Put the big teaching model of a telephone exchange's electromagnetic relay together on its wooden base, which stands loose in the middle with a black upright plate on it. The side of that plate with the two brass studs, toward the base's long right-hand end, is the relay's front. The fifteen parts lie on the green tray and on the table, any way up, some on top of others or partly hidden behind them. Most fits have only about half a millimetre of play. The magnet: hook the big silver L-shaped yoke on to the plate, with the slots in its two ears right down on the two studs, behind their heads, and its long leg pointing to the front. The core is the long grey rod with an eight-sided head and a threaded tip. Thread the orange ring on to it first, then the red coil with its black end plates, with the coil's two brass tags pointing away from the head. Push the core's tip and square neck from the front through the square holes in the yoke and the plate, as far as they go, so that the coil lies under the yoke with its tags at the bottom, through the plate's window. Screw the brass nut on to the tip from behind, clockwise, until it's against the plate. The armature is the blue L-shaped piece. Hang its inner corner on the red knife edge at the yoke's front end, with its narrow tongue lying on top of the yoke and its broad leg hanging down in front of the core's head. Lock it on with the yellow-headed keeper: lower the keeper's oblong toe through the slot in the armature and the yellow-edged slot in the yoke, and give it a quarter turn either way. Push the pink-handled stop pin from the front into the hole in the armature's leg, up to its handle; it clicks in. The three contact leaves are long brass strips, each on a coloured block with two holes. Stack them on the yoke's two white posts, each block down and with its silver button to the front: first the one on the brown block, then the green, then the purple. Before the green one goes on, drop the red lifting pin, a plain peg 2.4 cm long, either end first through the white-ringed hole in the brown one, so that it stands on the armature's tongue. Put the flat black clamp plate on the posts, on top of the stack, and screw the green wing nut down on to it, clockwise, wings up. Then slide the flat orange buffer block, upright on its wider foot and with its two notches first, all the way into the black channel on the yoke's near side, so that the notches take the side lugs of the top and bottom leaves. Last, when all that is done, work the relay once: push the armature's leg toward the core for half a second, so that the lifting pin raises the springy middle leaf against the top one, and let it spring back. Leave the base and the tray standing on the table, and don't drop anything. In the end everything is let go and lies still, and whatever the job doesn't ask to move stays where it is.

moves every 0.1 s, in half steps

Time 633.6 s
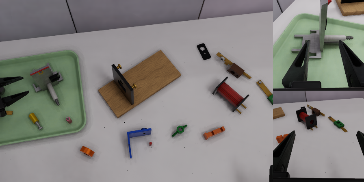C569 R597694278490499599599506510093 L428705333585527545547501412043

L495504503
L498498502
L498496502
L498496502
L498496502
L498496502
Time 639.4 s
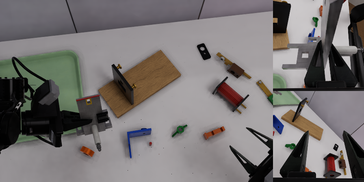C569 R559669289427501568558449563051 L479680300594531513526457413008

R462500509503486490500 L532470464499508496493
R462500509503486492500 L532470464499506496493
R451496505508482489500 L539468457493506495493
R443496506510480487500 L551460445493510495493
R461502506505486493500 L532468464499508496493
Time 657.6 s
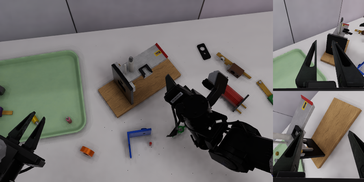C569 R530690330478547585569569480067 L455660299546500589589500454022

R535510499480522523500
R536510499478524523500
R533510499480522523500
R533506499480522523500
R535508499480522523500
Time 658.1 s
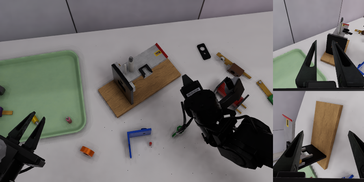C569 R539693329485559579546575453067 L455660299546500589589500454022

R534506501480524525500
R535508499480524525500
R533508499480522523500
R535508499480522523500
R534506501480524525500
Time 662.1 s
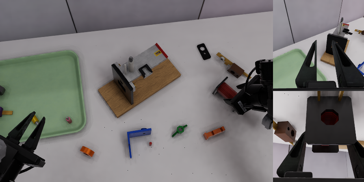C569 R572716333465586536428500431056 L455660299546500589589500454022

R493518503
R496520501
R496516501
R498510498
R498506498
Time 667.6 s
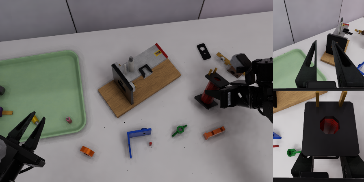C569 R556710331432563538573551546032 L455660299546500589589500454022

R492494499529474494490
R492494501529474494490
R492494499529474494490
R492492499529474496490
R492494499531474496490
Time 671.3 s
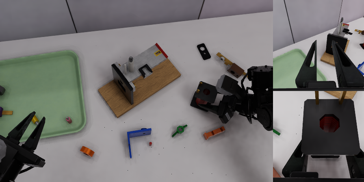C569 R552717329420551533539501592047 L455660299546500589589500454022

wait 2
R517486492
R537474485
R542466488 L478518509490498502530
R534464489 L457538518479494507530
R530470488 L439546527474490510518
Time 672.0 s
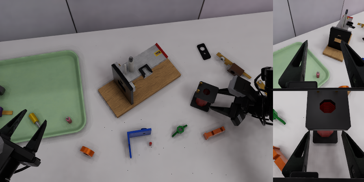C569 R559713326420551532539503592047 L450665300545509589589499455050

R517480494 L437546527474490510500
R506488499 L437548529475490508500
R500494500 L442546526475490506500
L440548525473490506500
L440548525473490508500
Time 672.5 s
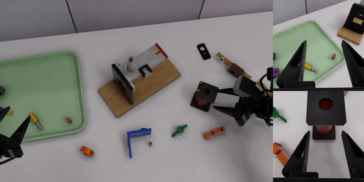C569 R561711325420551533539502592047 L437676305538532587592498461052

L439546527475490508500
L440548525473492508500
L438552525473492508500
L442550526473490506500
L442550526473490506500
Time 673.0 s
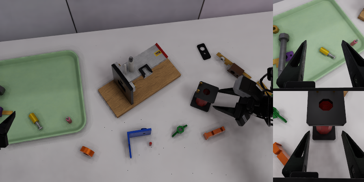C569 R561711325420551533539502592047 L424687310529553580594497467052

L440552525473492508500
L442550524473492506500
L442552524473492506500
L442552524475492508500
L446550522475492506500
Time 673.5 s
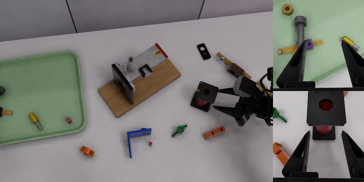C569 R561711325420551533539502592047 L410698315520571568596499474052

L465534515484496502500
L470528512488496502500
L470526510487496504500
L472524512487496504500
L476522509490496502500
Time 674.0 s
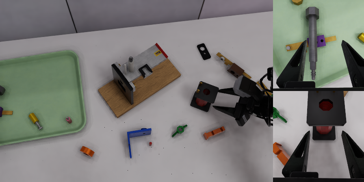C569 R561711325420551533539502592047 L404704318515578561597499477052

L481518507492498501500
L481516505494498501500
L481514505493498503500
L483514504493498503500
L485512506494498501500
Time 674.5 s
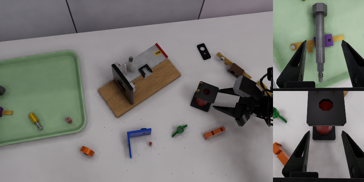C569 R561711325420551533539501592047 L401707319513581557597500478052

L487510504494498501500
L490508502
L494504501
L496502499
L496502499
L496502499
hold
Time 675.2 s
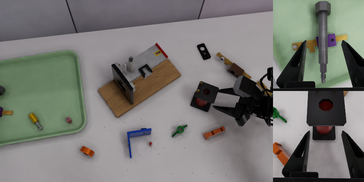C569 R561711325420551533539502592047 L400708319513583555598499478052

hold
hold
hold
L504518511502500498488
L509532520503500496488
L515542518501500494493
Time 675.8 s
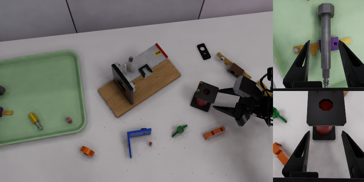C569 R561711325420551533539502592047 L399711322512582556598500479041

L516538516
L512530514
L508522513
L509518509
L509516509
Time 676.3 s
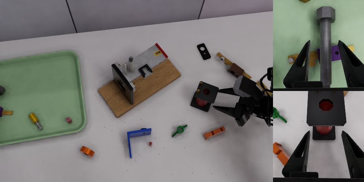C569 R561711325420551533539502592047 L400716325513581556598498479041

L509516509
L509516509
L509516509
L507512505
L508508503
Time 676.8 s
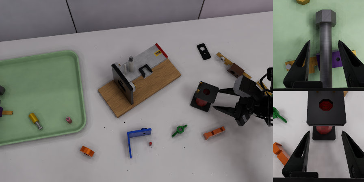C569 R561711325420551533539502592047 L401719326514581556598498479041

L506504501
L506502501500500498460
L506502501500500498460
L506502501500500498474
L504502499500500500484
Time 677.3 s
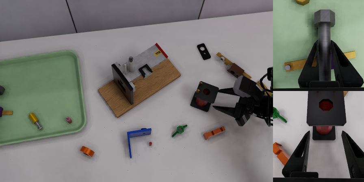C569 R561711325420551533539502592047 L401719327514581557598498479018

L504502499500500500484
L502500498500500498484
hold
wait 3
R531474484508498499505 L498468498
R560446466513498496505 L496434497500500502490
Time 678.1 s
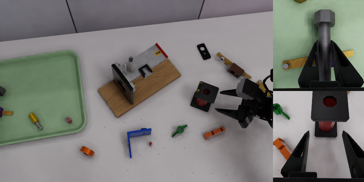C569 R564709323420551532537500593050 L402718325515583554598495479018

R540438474521498495500 L516422500508506503490
R501442482529494494500 L536420503518512503490
R484458485529492492500 L547436497516514498490
R480468487527494492500 L556444492516516498490
R475474488525494494500 L562450491518518499490
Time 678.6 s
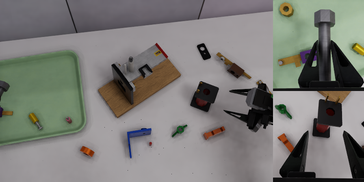C569 R565699319421547539532478592052 L412705324522578559595496471018

R471474488523494493500 L570450490520520499490
R483484491515496496500 L543462496516514500490
R481484493517496496500 L543462494516514500490
R475484494521496495500 L554460492516514498490
R467480491523492493500 L569452488519518497490
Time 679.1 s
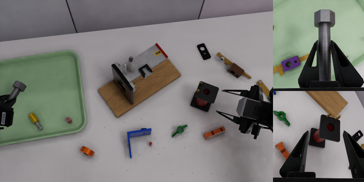C569 R559694318421544543527461588052 L425698321531571563591497459018

R479486493515496496500 L546460493516512498490
R479488495515496496500 L546462493516512500490
R472486496521494493500 L556460492516516498490
R465482493525492492500 L570452488519520497490
R479488495517494494500 L543462494514512498490
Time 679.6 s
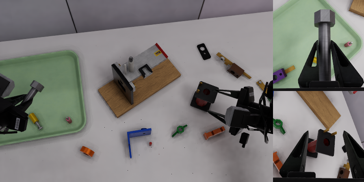C569 R552690317421540546520445581052 L438691318540564566585499448018

R479490493515496496500 L546462493516514498490
R472488496519496495500 L556460490519516497490
R465482493523492493500 L571454486521520497490
R479490495515494496500 L546464491514512498490
R479490495515496496500 L546464491514512498490
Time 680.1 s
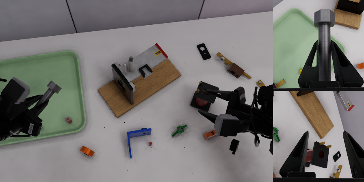C569 R546687317420536549514433573052 L450684316549556567579503439018

R472488496519496493500 L556460490517516496490
R464486495523492493500 L571452486521520497490
R478490497515494496500 L546464491514514498490
R476492496515496496500 L546464491514514498490
R470486498521496493500 L556460490517514496490
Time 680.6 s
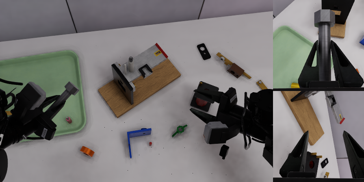C569 R539682316420531551508421560052 L462678313559549565571507430018

R462484494523492493500 L571452486521518495490
R478494499513496496500 L546464491516512498490
R478492499513496496500 L544464490514512498490
R470488500519496493500 L554460488517516496490
R462482496523494493500 L569452486519520495490
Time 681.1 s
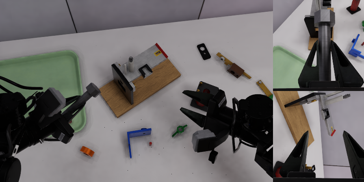C569 R532679315418526552501412547052 L475671310567541562563513423018

R476492498515496496500 L546460491515512496490
R468488499519494495500 L521474497510506498490
R454480497530492490500 L506482501508502499490
R442474493534490489500 L502484502506500499490
R442476493534490489500 L502486502
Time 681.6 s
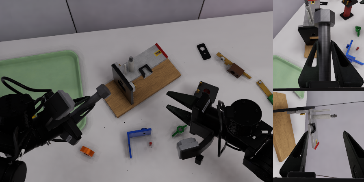C569 R522673313416519551492403523052 L480669309570538560560514421018

R442478493536490489500 L502486502
R440478495534490489500 L502486502
R440480495534490489500 L500488500
R440478495534490491500 L500492502
R446482496530490490500 L500496502
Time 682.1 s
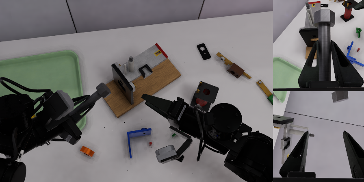C569 R509665311413510548483402490052 L480667309571536561560516421018

R454488497525492492500
R462490498521494493500
R476500498511498496500
R480498501508498497500
R480496499511498496500
